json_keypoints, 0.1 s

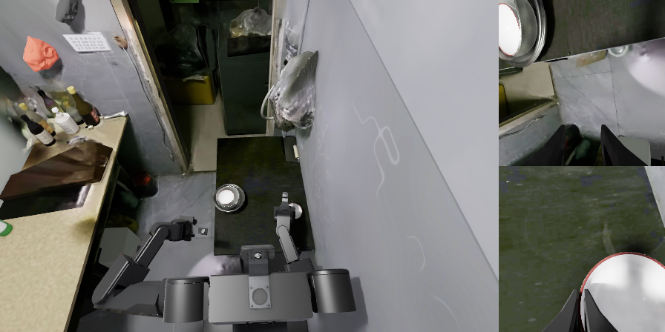R 446 -172 39, 59 -20 -78, -17 -98 12, 5. L 347 265 129, 43 -27 -86, -86 16 -48, 30. Camera -101 25 1278, 55 -2 -83, -4 -100 -1
{"right": {"points": [375.0, -148.5, 132.7, 448.5, -160.3, 37.7, 444.2, -184.6, 40.7]}, "left": {"points": [294.9, 297.2, 232.6, 325.7, 269.0, 117.4, 368.5, 261.3, 141.5]}}

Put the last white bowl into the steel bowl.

{"right": {"points": [373.9, -148.1, 164.6, 449.6, -163.1, 72.2, 446.1, -182.6, 74.6]}, "left": {"points": [295.1, 297.1, 232.8, 325.7, 268.9, 117.5, 368.8, 261.1, 141.7]}}
